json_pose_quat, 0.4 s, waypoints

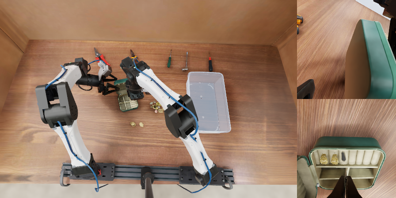R 357 91 64, -8 24 -97, -95 -32 0, 3. L 418 177 83, 12 -88 -47, -89 -30 34, 77. Camera 31 -4 857, 37 1 -93, 3 -100 0
{"right": {"position": [0.357, 0.091, 0.064], "rotation": [0.074, -0.807, 0.577, 0.103], "gripper": 0.003}, "left": {"position": [0.418, 0.177, 0.083], "rotation": [0.410, 0.743, -0.426, 0.313], "gripper": 0.077}}

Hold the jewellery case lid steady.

{"right": {"position": [0.358, 0.092, 0.066], "rotation": [0.077, -0.807, 0.576, 0.102], "gripper": 0.000}, "left": {"position": [0.417, 0.178, 0.082], "rotation": [0.414, 0.742, -0.427, 0.309], "gripper": 0.078}}
